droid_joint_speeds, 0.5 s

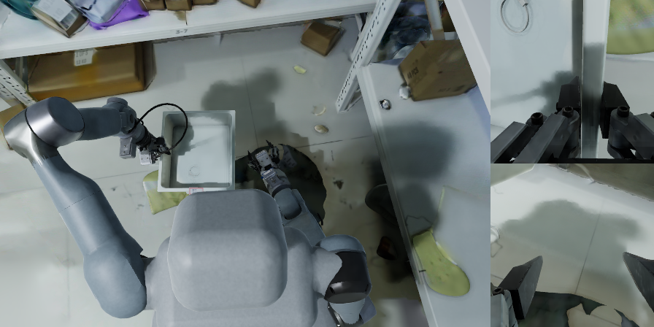R joints -77 76 10 95 -8 -12 0, 485 -94 188, 86 25 -45, 39 -89 26, 75. L joints -49 -63 142 -86 28 -28 -13, 455 227 254, -2 -32 -95, 6 94 -32, 12. Camera -40 -23 1554, 32 -1 -95, -7 -100 -1

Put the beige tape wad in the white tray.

[0.24, 0.11, 0.35, -0.25, 0.62, -0.33, 0.24, 0.26, 0.01, -0.17, -0.17, -0.20, -0.50, 0.23, 0.34, 1.00]
